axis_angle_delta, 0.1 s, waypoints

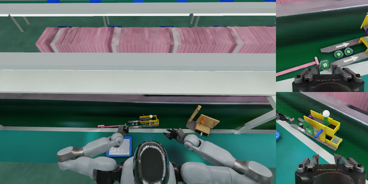R 345 -169 186, 51 44 -74, 65 -76 0, 38. L 427 181 57, 63 -14 -76, -21 -98 0, 26. Camera -81 37 1383, 57 3 -82, 2 -100 -2

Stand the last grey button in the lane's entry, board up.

right position: -0.1 -0.1 0.0; rotation: 0.03 0.76 -0.64 0.8; gripper: 3.8
left position: 1.7 -0.7 -0.9; rotation: 0.61 -0.40 -0.68 0.5; gripper: 2.1
